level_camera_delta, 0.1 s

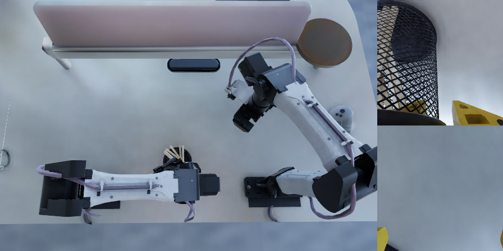R 214 716 235, 6 100 3, 63 -6 77, 93. L -61 760 63, -27 90 35, -85 -5 -52, 20. Camera 846, 1 97 26, 100 -1 0

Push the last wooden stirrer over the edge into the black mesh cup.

R501490505504500500501 L501492497498500501502
